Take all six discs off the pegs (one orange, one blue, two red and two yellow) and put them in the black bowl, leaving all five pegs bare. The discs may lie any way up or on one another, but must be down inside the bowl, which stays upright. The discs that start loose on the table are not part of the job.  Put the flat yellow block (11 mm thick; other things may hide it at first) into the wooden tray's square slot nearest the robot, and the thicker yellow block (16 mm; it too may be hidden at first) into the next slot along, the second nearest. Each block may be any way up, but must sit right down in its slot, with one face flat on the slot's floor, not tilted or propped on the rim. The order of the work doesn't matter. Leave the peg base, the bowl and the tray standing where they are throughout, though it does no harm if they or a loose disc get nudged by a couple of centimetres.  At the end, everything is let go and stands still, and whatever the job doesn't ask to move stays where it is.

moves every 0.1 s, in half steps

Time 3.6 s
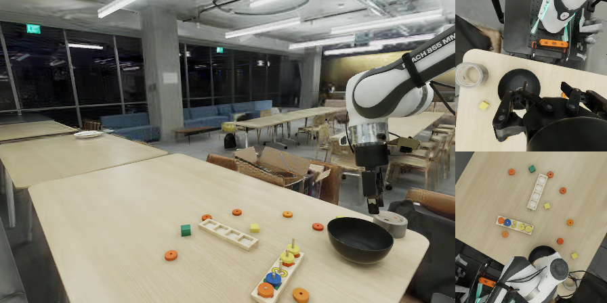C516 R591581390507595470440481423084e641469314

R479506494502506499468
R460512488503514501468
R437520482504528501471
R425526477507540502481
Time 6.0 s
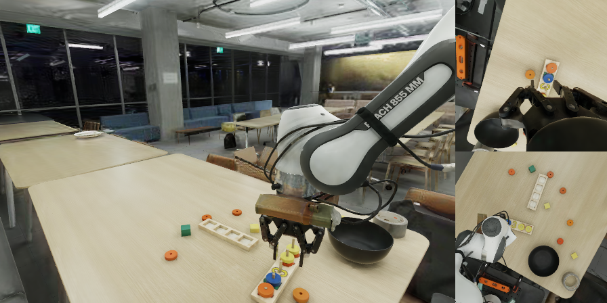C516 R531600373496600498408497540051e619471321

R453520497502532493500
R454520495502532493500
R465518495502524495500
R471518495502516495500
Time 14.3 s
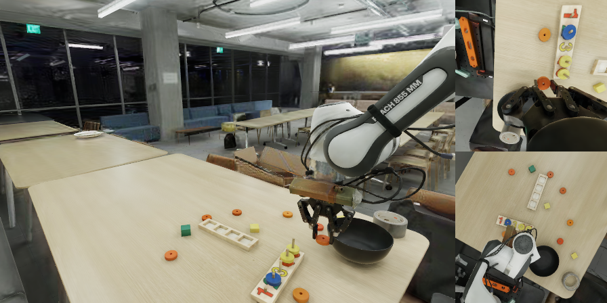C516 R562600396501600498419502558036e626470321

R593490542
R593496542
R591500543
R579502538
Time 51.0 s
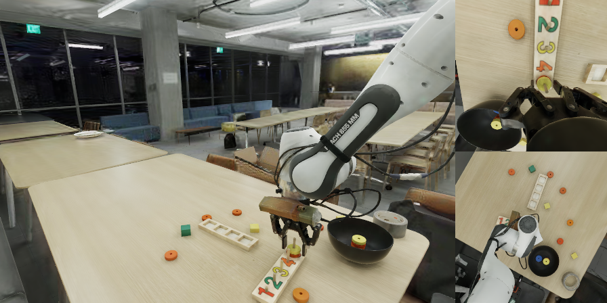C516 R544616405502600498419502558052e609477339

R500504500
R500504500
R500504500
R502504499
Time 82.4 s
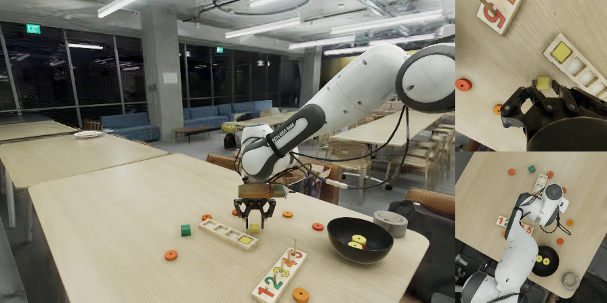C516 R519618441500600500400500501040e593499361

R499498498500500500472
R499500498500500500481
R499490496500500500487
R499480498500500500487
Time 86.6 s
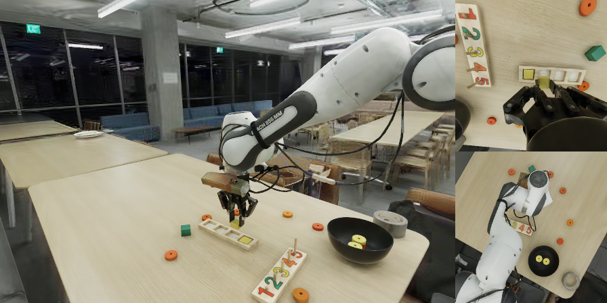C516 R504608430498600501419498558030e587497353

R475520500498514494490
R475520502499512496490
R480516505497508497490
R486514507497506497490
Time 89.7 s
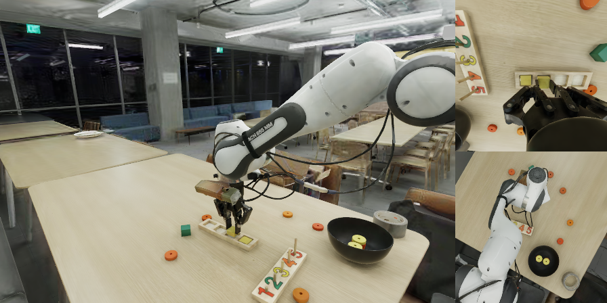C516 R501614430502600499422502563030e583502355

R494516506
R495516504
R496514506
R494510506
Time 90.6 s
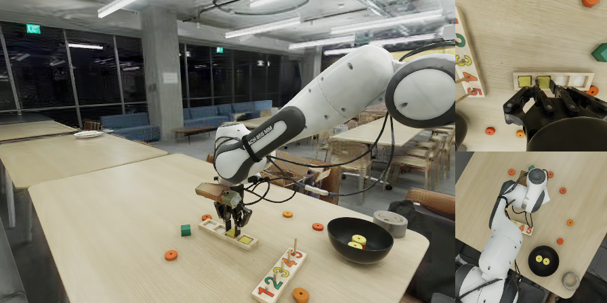C516 R501616430501600500422500563030e583503355

hold
hold
hold
hold
hold
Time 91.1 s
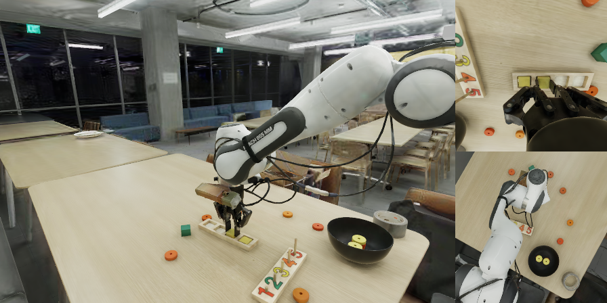C516 R501616431500600501422500563030e583503355

R501498497498500501514
R502496499498500501509
R502496499498500501509
hold
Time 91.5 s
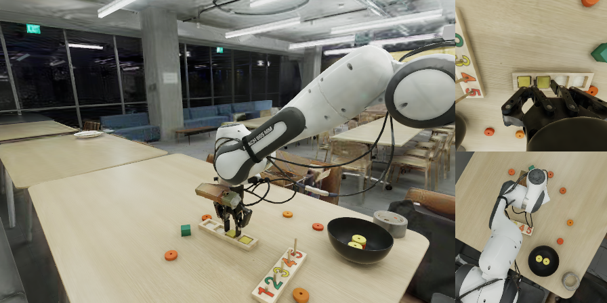C516 R501616431500600501422500563038e583502355

R502496499
R501494497
R501480497
R501464497
R501446497
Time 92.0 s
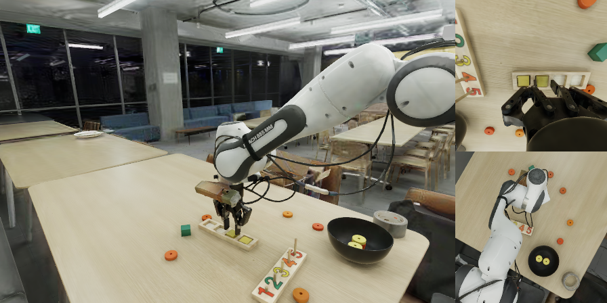C516 R500614431499600501422499563038e583501354

R505434496
R506426494
R506424494
R504424494497498497520
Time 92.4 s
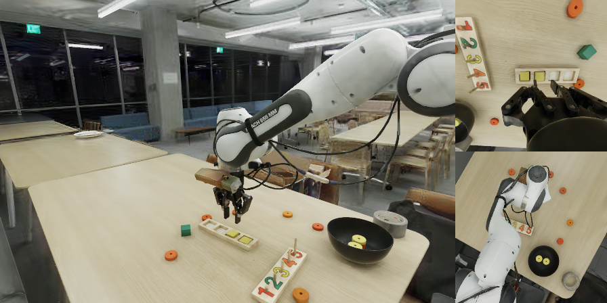C516 R501603431499600501422498563040e586498353

R502426495497498497520
R502448495497498497517
R502470495497498497507
R503490497
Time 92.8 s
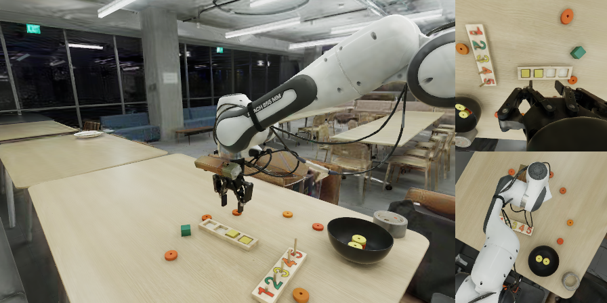C516 R501596431498600501422498563059e588495351

hold
hold
hold
hold
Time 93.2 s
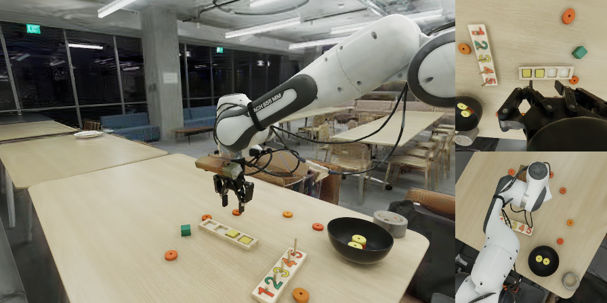C516 R501595430499600500422499563058e588495351

R496500501
R494502502
R494504502
R495504504
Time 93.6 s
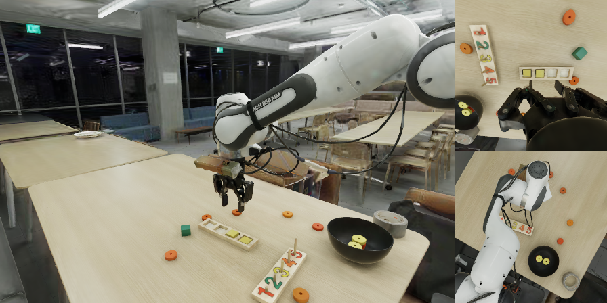C516 R501595430500600500422500562058e587495351

R497504503
hold
hold
hold
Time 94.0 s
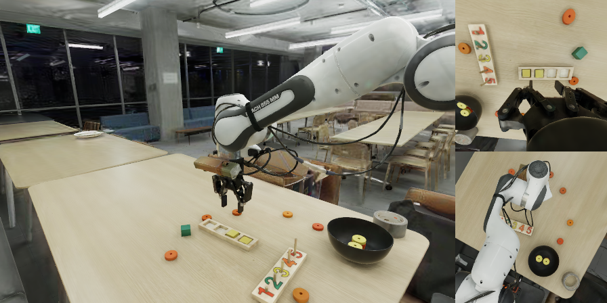C516 R501596431500600500422500562058e587496351

hold
hold
hold
hold
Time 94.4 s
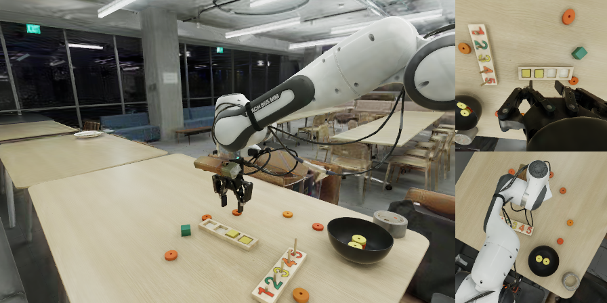C516 R501596431500600500422500562058e587496351

hold
hold
hold
hold
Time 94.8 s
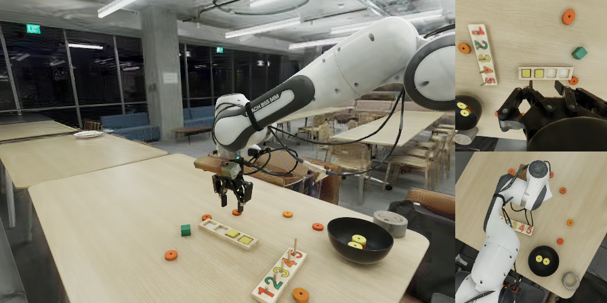C516 R501596431500600500422500562058e587496351

hold
hold
hold
hold
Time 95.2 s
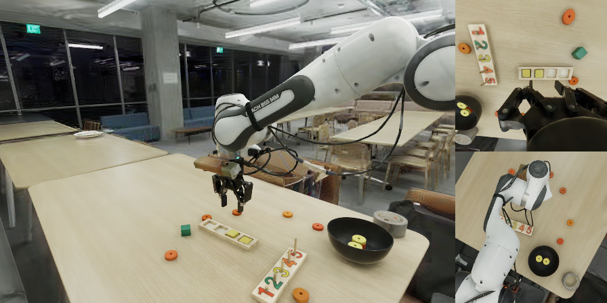C516 R501596431500600500422500562058e587496351

done
